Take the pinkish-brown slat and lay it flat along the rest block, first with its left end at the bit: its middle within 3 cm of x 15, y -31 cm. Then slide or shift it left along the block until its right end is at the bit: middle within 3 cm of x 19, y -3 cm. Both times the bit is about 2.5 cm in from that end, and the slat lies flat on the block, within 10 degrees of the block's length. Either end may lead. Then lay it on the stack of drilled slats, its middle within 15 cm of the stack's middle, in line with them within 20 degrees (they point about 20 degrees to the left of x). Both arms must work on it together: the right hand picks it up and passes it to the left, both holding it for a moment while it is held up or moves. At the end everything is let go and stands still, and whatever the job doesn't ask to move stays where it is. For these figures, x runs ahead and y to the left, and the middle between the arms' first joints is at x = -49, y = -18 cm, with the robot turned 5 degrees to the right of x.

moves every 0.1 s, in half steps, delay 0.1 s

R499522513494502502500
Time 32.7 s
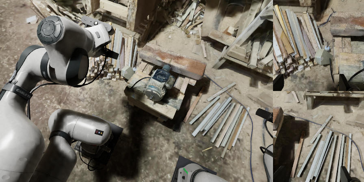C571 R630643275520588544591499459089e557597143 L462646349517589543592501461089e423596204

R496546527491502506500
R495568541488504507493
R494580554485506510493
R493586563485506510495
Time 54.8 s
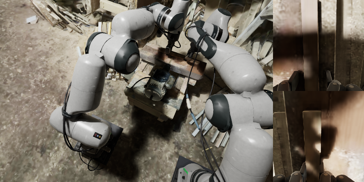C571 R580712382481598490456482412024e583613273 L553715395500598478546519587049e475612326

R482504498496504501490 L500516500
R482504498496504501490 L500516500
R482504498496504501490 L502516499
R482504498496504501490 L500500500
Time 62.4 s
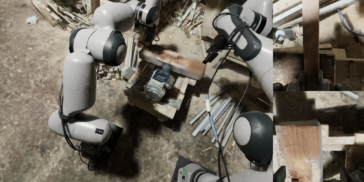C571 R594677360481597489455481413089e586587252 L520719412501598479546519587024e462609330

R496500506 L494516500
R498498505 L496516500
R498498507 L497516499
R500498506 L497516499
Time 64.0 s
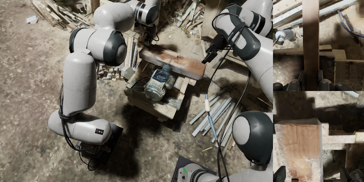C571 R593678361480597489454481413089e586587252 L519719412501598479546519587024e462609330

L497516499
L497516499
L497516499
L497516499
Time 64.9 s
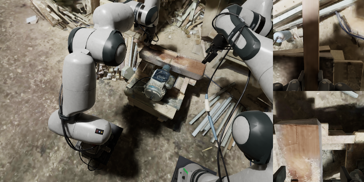C571 R593678361480597489454480413089e586587252 L519719413502598483546514588024e461606328

L431414489526502490490
L413418481516506496490
L408430479510510503490
L412448483507512502490
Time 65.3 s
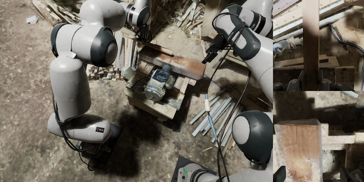C571 R593678361480597489454480413089e586587252 L508712414506600495548502588024e455594321

L418460489505512502490
L420468493505512502490
L448472495504508500490
L449472501505510502490
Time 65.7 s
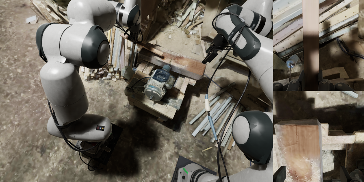C571 R593678361480597489454480413089e586587252 L492708413503600496553501585024e450589316

L444470505505510502490
L432468512506512504490
L451470511505510502490
L446472517505516502490
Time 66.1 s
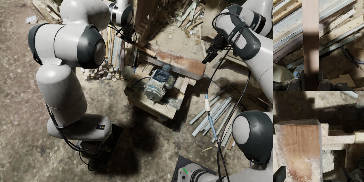C571 R593678361480597489454480413089e586587252 L482708413502600497556501583024e447586314

L442474521504524500490
L452476521504524500490
L448476527505532496490
L450478531504540494490
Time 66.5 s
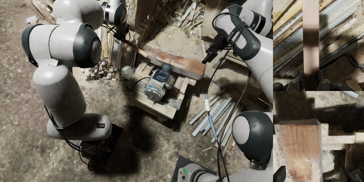C571 R593678361480597489454480413089e586587252 L472707415502600498564501577024e444586313

L448478538503546492490
L449480544502548488490
L454482553501550487490
L459486559500552485490
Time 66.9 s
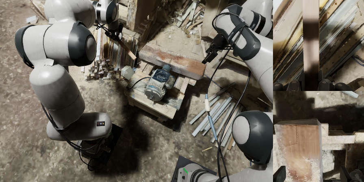C571 R593678361480597489454480413089e586587252 L459706419503600499580499560024e440586314

L463490564499552486490
L465492563496552484490
L466494565494552485490
L466496565493552483490
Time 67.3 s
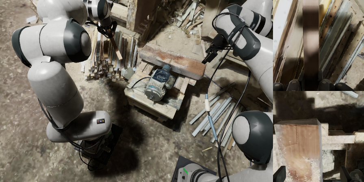C571 R593678361480597489454480413089e586587252 L449707425506600499593495537024e435589317

L470504566494542485490
L476512563495530487490
L484514558496520489490
L493512552496516491490
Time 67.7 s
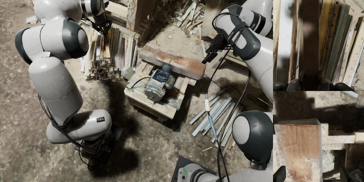C571 R593678361480597489454480413089e586587252 L440710431509599496598492517024e430596323

L498508544497510493490
L500504539495506493490
L502500532496502495490
L501498530496502495490
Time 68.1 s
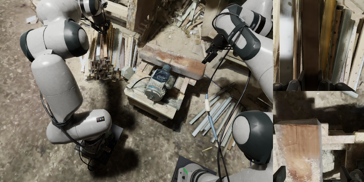C571 R593678361480597489454480413089e586587252 L438714435511599496599490513024e428601327

L502496527
L500496526
L499498524
L500494522
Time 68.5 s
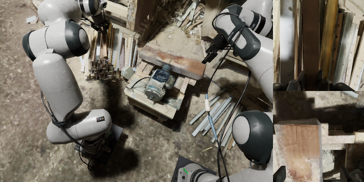C571 R593678361480597489454480413089e586587252 L437716437512599496599489512024e428604329

L503492518
L504488516
L505484513
L505482513
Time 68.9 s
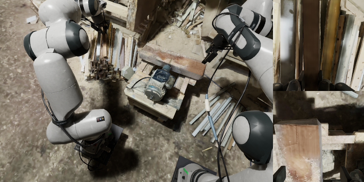C571 R593678361480597489454480413089e586587252 L436717438512599496599488512024e427605330

L504482511
L505484513
L505486513
L503490512
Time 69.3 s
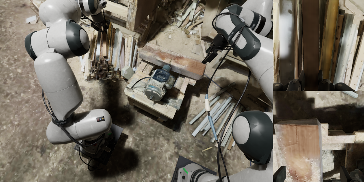C571 R593678361480597489454480413089e586587252 L437716439513599494599488512024e427606330

L498494507
L497498503
hold
hold
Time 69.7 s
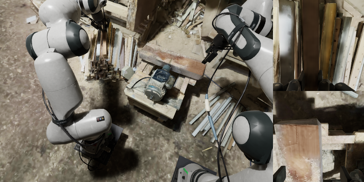C571 R593678361480597489454480413089e586587252 L437715440513599494599488512024e427607331

hold
hold
hold
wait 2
L502504499
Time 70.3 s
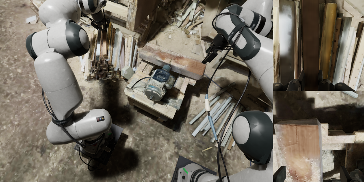C571 R593678361480597489454480413089e586587252 L437715440513599494599488512024e427607331

L502510499
L503516501
L503520503
L503520503
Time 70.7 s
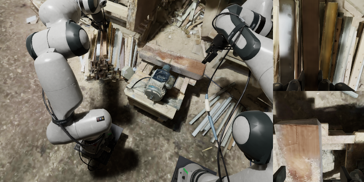C571 R593678361480597489454480413089e586587252 L437716440513599493598488512024e427608331

L502518506
L503516507
L502516510
L503514512
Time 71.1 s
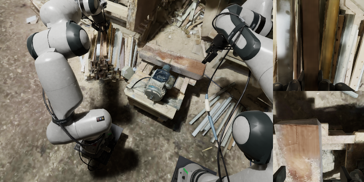C571 R593678361480597489454480413089e586587252 L437718439513599492598488512024e426609332

L501516513
L501516514
L501516514
L500500500500500500490
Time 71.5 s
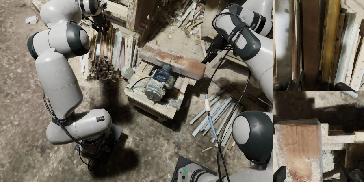C571 R593678361480597489454480413089e586587252 L437719439513599491598488512024e426609332

hold
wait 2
L500500500500500500514
L500500500500500500509
L500500500500500500509
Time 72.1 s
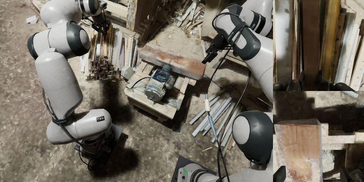C571 R593678361480597489454480413089e586587252 L437719439513599491598488512027e426609332

hold
hold
hold
hold
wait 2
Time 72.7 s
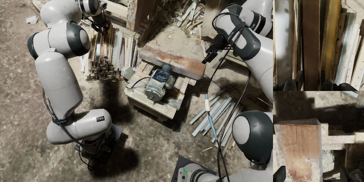C571 R593678361480597489454480413089e586587252 L437719439513599491598488512033e426609332

hold
hold
L499476503
L495452504
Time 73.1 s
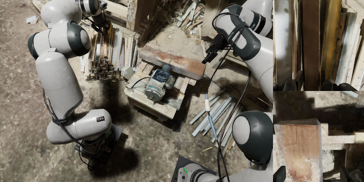C571 R593678361480597489454480413089e586587252 L437719439513599491599488512033e427609332

L494414490500500500509
L492386473500500500509
L497376443500502500526
L500378414500502500518
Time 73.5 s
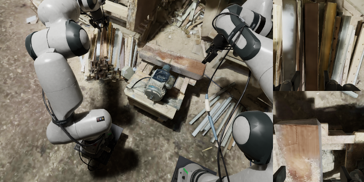C571 R593678361480597488454480413089e586587252 L436709439513599492598488513043e427605329

L503388389497502499535
L505398371497502499526
L503416378497504499527
L503432389498504501519
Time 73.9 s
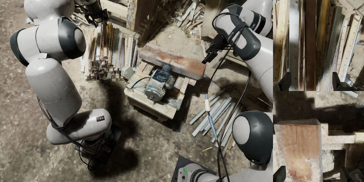C571 R593678361480597488454480413089e586587252 L437691429514599492598488514074e429592319

L504460417500504500511
L503484443
L502502462
L501510476
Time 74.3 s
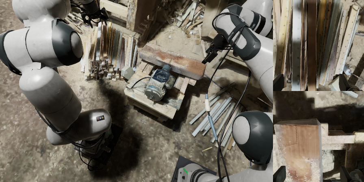C571 R593678361480597488454480413089e586587252 L438683420513599492598488514089e431584310

L500510485
L502508488
L500502494
L500500496
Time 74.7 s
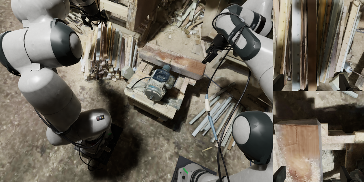C571 R593678361480597488454480413089e586587252 L438684418513599490598488513089e431583309

hold
hold
hold
hold
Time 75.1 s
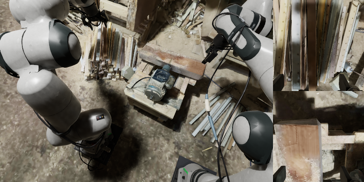C571 R593678361480597488454480413089e586587252 L438684417514599492598488512089e431582307

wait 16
L500500504
L500498504
L500498504
hold
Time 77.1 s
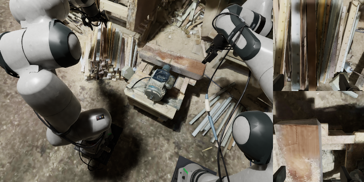C571 R593678361480597488454480413089e586587252 L438684417514599492598487512089e431582307

hold
hold
hold
hold
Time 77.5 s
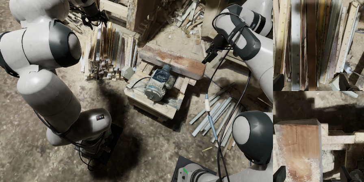C571 R593678361480597488454480413089e586587252 L438684418514599492598487512089e431582308

done
